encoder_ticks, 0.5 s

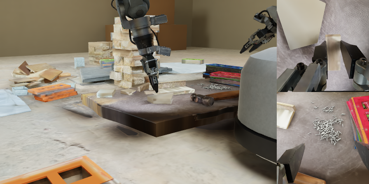R joints -110 75 24 125 11 -29 7, 294 -194 174, 71 8 -70, 12 -99 1, 73. L joints 0 -40 79 -85 -6 9 48, 350 222 60, -13 -19 -97, -92 38 5, 19. Camera -371 772 260, 81 -54 -23, -55 -83 -1
791,2896,2320,3475,2176,1719,2128,73,2047,1591,2948,1081,1974,2154,2590,19

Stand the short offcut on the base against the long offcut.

1098,2777,2050,3481,2697,1579,2686,30,2066,1538,2881,1181,1807,2197,2654,12
